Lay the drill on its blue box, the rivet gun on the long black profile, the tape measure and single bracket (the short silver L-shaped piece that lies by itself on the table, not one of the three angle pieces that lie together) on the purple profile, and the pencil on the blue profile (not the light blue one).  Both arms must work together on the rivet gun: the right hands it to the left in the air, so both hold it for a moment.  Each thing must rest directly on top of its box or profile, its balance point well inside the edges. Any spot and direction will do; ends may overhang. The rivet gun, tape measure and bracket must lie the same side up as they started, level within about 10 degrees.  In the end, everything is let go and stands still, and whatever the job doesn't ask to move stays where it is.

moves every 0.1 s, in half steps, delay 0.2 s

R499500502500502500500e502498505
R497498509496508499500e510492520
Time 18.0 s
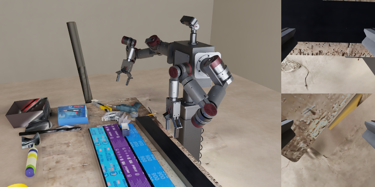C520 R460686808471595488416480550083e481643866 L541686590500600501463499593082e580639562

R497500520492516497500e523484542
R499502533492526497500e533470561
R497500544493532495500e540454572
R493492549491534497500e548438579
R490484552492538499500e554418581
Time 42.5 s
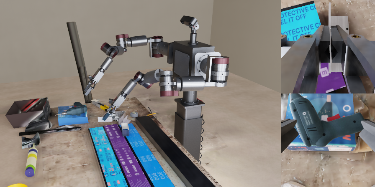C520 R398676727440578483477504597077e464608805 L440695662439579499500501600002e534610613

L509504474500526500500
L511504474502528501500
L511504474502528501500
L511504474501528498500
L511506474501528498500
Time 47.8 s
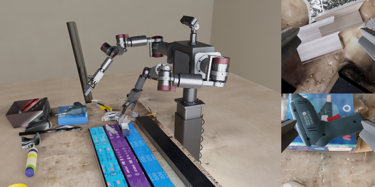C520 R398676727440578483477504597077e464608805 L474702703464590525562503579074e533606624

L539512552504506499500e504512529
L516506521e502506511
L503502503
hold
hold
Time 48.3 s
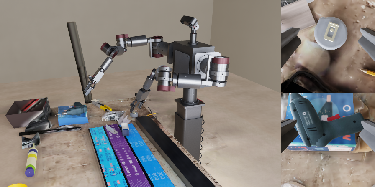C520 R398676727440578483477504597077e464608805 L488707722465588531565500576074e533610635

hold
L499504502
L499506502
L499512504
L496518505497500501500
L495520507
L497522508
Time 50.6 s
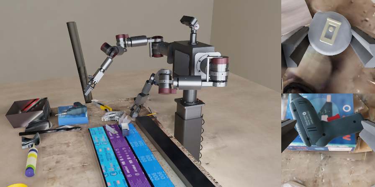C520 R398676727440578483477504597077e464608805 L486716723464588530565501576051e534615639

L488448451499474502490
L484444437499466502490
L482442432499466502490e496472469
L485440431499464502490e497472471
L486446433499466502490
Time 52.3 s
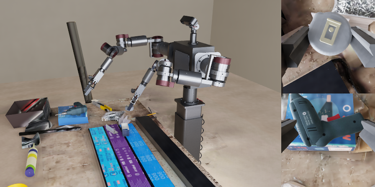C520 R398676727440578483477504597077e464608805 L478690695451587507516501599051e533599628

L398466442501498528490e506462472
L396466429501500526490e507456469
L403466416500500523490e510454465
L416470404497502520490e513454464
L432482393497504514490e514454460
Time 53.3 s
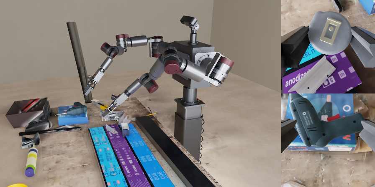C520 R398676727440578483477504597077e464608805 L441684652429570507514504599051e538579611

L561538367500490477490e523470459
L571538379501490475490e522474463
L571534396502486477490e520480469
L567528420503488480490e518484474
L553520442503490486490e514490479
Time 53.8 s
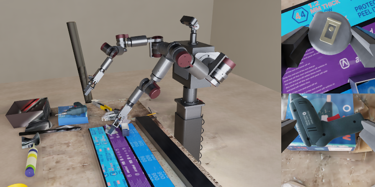C520 R398676727440578483477504597077e464608805 L456695617445583501507503600051e544572601

L533510467503494492490e510494484
L513502488e505498493
hold
hold
hold
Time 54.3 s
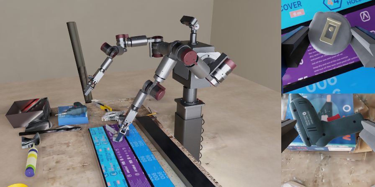C520 R398676727440578483477504597077e464608805 L466699607453588500501501600051e546570598

hold
L498504499
L498506499
L500512500
L501516503
L502518501
L500518500
L501516498
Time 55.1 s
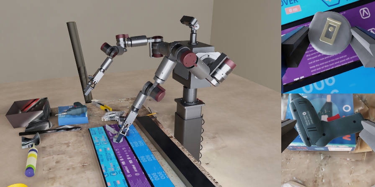C520 R398676727440578483477504597077e464608805 L466702607453588500501500600051e546572597

L503512499
L500508500
L500506500
L500504500500498500520
L500502500500498500520
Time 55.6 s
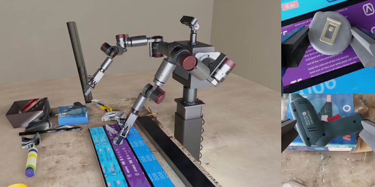C520 R398676727440578483477504597077e464608805 L466705607453588500501500600051e545574595

L500500500500500500517
L500500500500500500505
hold
hold
hold
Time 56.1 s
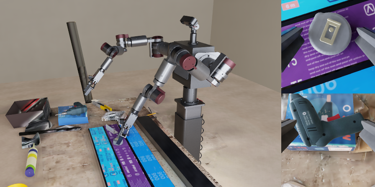C520 R398676727440578483477504597077e464608805 L466705607453588500501500600068e545574595

L500490500
L502482501
L509466505500506500500
L516454510500512500500
L528444516502520501500
L539444521501526503500
L546444525501530503506
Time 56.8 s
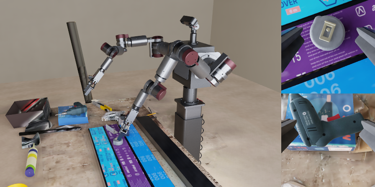C520 R398676727440578483477504597077e464608805 L469698609453588503507501600068e549568595

L550444526501534503506
L546446525501532503505
L542450524501528503500
L528464516501518503500
L517476511502512501500
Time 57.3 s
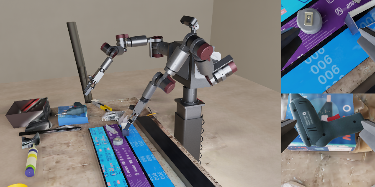C520 R398676727440578483477504597077e464608805 L482685615456588516535501594073e561559587

L509488505502506501500
L500494500
hold
hold
hold
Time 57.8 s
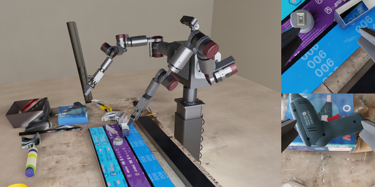C520 R398676727440578483477504597077e464609804 L486681617456588521542500591073e566556585

R500506506501506498500e502504494
R500522523498524495500e506520483
R505546546495546490500e510540472
R517570570495562485500e517558464
R535588593495576483500e522570461
R558600610498584482500e529574461
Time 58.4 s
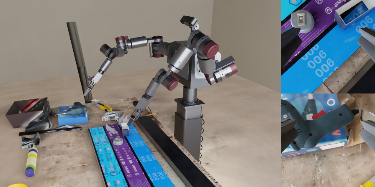C520 R397680733440580493496506600077e465612802 L485681617456588521542500591073e566556585

R580600616504584484500e532570465
R590588611507576486500e532562469
R582566585508558488500e527548478
R556540552507534492500e518528485
R525516520503512497500e509512493
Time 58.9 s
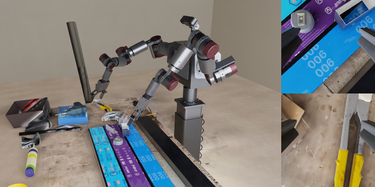C520 R414703764462586533570503571077e472630793 L485681617456588521542500591073e566556585

R505504504
hold
hold
hold
R500504500
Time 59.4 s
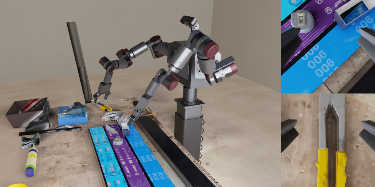C520 R419707768468586539577500564077e473633791 L485681617456588521542500591073e566556585

R502506501
R501512503
R503516503501502498500
R503520503
R501520503
R503520503
R502520501
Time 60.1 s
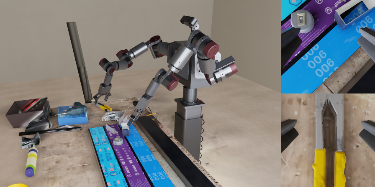C520 R420711769469586540578499563077e474634791 L485681617456588521542500591073e566556585

R500516500
R500512500
R500508500
R500506500
R502504501500500500460
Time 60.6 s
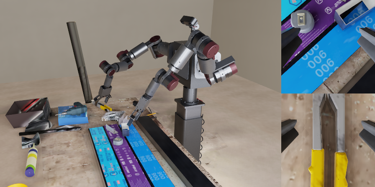C520 R420715770469586540578499563077e475636791 L485681617456588521542500591073e566556585

R500502500500500500460
R500500500500500500460
R500500500500500500460
R500500500500500500460
R500500500500500500461
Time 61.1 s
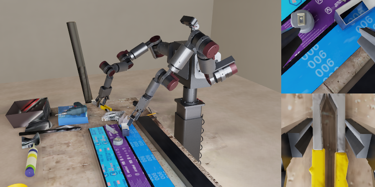C520 R420715770469586540578499563040e475636791 L485681617456588521542500591073e566556585

R500500500500500500460
R503492499
R504486495
R510472491
R511460487
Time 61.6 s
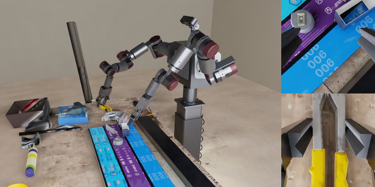C520 R421715769469586540578499563040e475636791 L485681617456588521542500591073e566556585

R518454479500490500490
R525448471498482499490
R535448462498474499490
R541448457499468497490
R542448454497466497490
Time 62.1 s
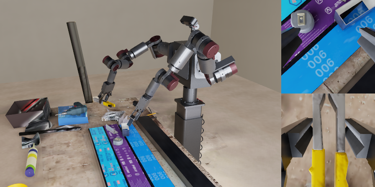C520 R426705763467587536573499568040e474634791 L485681617456588521542500591073e566556585

R543446452495466496490
R545446452497464497490
R543446452497464497490
R543448452497464497490
R544448450496464499490
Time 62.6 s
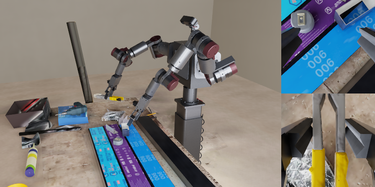C520 R437692751461589523549499587040e473632791 L485681617456588521542500591073e566556585

R543448452496466499490
R539452457497468497490e492460493
R529466468496478499490e490462499
R516474480498486499490
R508488490500492500490
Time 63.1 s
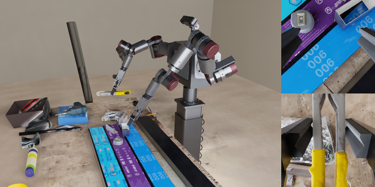C520 R449678739459591507517500599040e472625788 L485681617456588521542500591073e566556585

R501496496
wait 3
R501500496500498500490e500500500
R509504482501488498490e501498498
R518510462501474496490e502496494
R528516444501462496490e505494491
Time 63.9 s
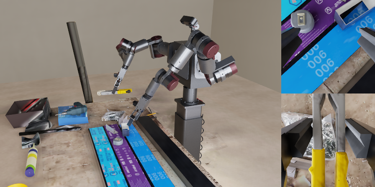C520 R451676737459591504510500600040e472622788 L485681617456588521542500591073e566556585

R540520431501454496490e507494488
R552522419502446494490e511490483
R565524413502440494490e511488481
R576526406501434496490e512488479
R584526407499430496490e514488479
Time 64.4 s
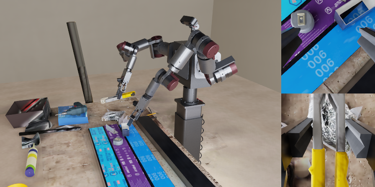C520 R460682720464593490468498595040e473620785 L485681617456588521542500591073e566556585

R593524408498430495490e514486479
R594522415497434497490e514484479
R598520416494434500490e516484478
R598516423492438499490e513484481
R593510429489442500490e513484481
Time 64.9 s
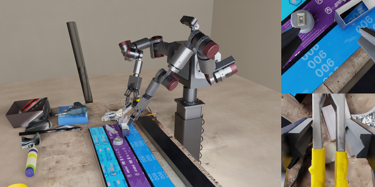C520 R483689696481594471417500556040e477617780 L485681617456588521542500591073e566556585

R584506437489448502490e512486483
R573504445489454502490e512488483
R564500451489460502490e512488485
R553498459490468503490e511488487
R541498468490474503490e510490491
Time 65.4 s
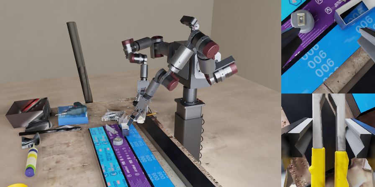C520 R503691680496590458401502512040e480613776 L485681617456588521542500591073e566556585

R530496475493482502490e506494494
R515498486496492501490e504496495
R507498492e501498498
hold
hold
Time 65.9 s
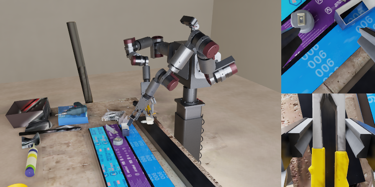C520 R512691673504587451400499491040e482611774 L485681617456588521542500591073e566556585

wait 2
L508500526500514500500e497502503
L530498589501548498500e492510499
L566496647503586499500e487520495
L605496659502608501500e484526490
L622492635504608501500e484528490
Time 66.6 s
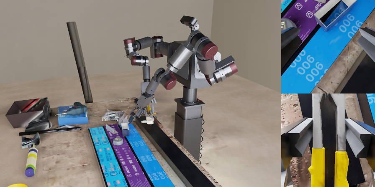C520 R512691673504587451400499491040e482611774 L488680626461588528556499583073e566556585

L614494590501594503500e486526491
L577498545502556501500e492518493
L531500513500520500500e497508497
L506500502
hold
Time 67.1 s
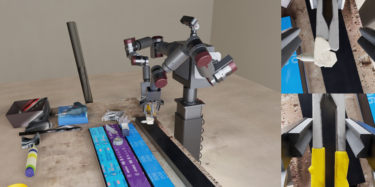C520 R512691673504587451400499491040e482611774 L515678655494587549599501511073e563562583

hold
hold
L494524511e482516504
L485566531e450542516
L489580536e444550520
L501548522e468530512
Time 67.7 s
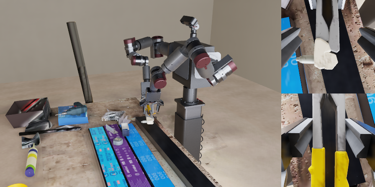C520 R512691673504587451400499491040e482611774 L513682657494587550599502510073e561564583

L504514506
hold
hold
hold
L500500500500498500460
L500500500500498500460
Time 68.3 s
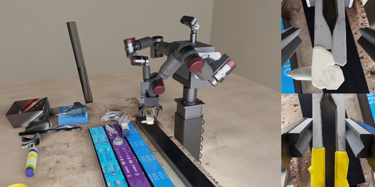C520 R512691673504587451400499491040e482611774 L513690661494587550599501510073e554570585

L500498500500500500460
L500498500500500500460
L500500500500500500460
L500500500500500500460
L500500500501500498460
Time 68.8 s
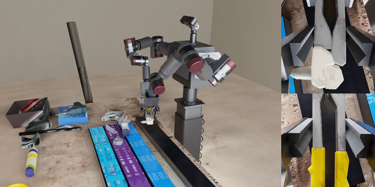C520 R512691672504587451400499491040e482611774 L512690661494587549599501511042e554570585

hold
hold
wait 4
R499500502500500500535
R502500501500500500535
R500500500500500500530
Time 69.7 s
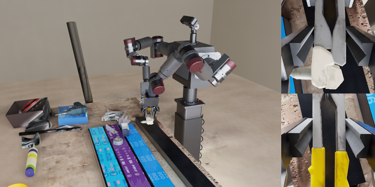C520 R512691672504587451400500491041e482611774 L513690661495587550599500511042e554570585

R499500502500500500512
hold
hold
hold
R500494500 L503502499500498500490
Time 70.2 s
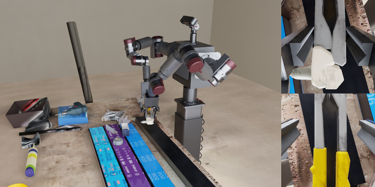C520 R512691672504587451401499490073e482611774 L513690661495587550599500511042e554570585

R500486500 L503506497499496502490
R499484502 L503512492499492502490
R498482506 L508516490500488500490
R499488515 L508518488502486501490
R496496522 L508518488502486501490
R496498524500490500500 L508520488500486500490
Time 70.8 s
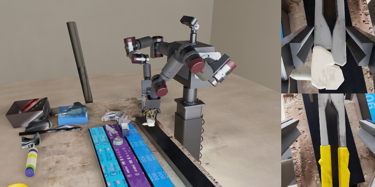C520 R514687672505587450401500489073e481609774 L514693659491587548599501517042e555571583

R496498524502480501500 L510520489500486500490
R493498525503478499500 L510520489500486500490
R496498524501478498500 L510520491500488500490
R495498526501480498500 L506520494500492500490
R495500526500480500500 L506520496500494500490
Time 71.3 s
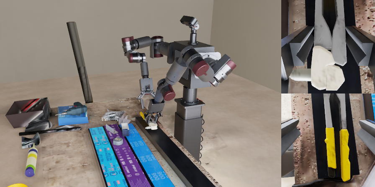C520 R513686678512587452403499474073e477609779 L516698656484587547595501530042e557574579

R496500524500478500500 L503518497
R498498525501478498500 L503516499
R498498525501478498500 L500510500
R495498526501478498500 L502508501
R496498516501490498500 L502504501500500500521
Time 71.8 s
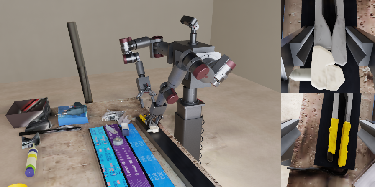C520 R513685685522587456412499453073e473612784 L517702655483587547594501534042e556577577

R499500504 L501502498500500500521
L500500500500500500519
L500500500500500500505
hold
hold
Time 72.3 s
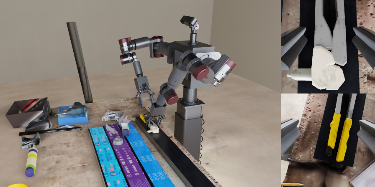C520 R512685687526587458415500447073e472612786 L517703655483587547594500534061e556578577

hold
R499496508500488500500 L500490500
R499490515500478500500 L500480500
R499478527501478498500 L500460494e524474492
R497468537501478498500 L503446486e536464488
R492460546500478500500 L507440469499504504500
R493456550500478500500 L510438455
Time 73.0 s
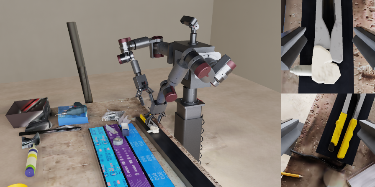C520 R513682692533587462424500435073e471612787 L518698654483587547594500535061e560574576

R493456550500478500500 L512440449
R493456550500478500500 L513444447
R493468536500478500500 L508458460
R494480523500478500500 L502472475e540500476
R500490511502488501500 L500486489e521506484
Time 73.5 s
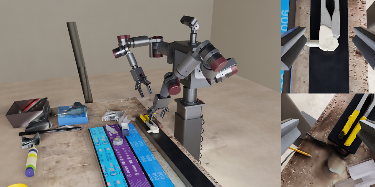C520 R511672704540587470440500420073e468607792 L522684642483587546594500535061e574565570

R501496503 L498494499
hold
hold
hold
R500502500e500502500
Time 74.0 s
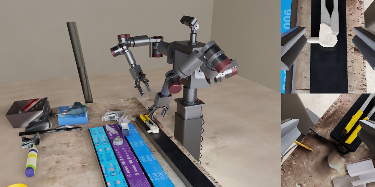C520 R510670707542587474446500416073e469606792 L523682640482587547594501534061e579565567

R499512502500494500500e501506496
R499522504499486502500e506508489
R500534506501482503500e511512483
R501544509503478503500e512514479
R502552513503474503500e516518474
R505558517503470503500e518522473
R507562522503466503500e521522471
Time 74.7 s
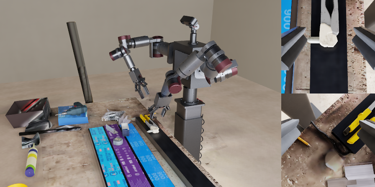C520 R510676708543588479458499409073e470608789 L523682640482587547594501534061e579565567

R510562527503464503500e522522470
R511560529502464501500e523524470
R510560531503464499500e525524471
R511558534503464497500e528522470
R516552533503464497500e530520470
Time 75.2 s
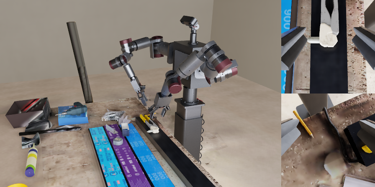C520 R511691714544589495490499400073e475614782 L523682640482587547594501534061e579565567

R515546535503466497500e528520474
R516540533502470494500e525518477
R513534528502476494500e521514482
R511526523501480496500e519512483
R508518518501484496500e515510488
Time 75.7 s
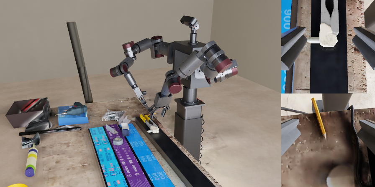C520 R513705724546588512525500403073e482619775 L523682640482587547594501534061e579565567

R505510510501492498500e509506493
R505504504e503502497
hold
hold
hold
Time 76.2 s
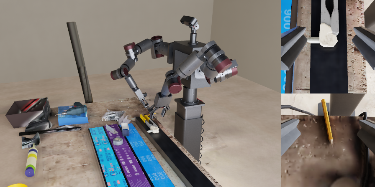C520 R515708727547587518534500406073e485621773 L523682640482587547594501534061e579565567

hold
R500502500500500500487
R502504501500500500487
R504506501502500501478
R503508503502502501485
R506508502501502498478
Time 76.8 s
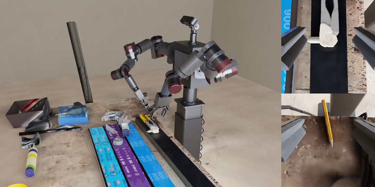C520 R515709727547587518535501406059e485621773 L523682640482587547594501534061e579565567

R504510501501502498485
R506510502500502500483
R506510502500500500491
R506512502500500500495
R502514501
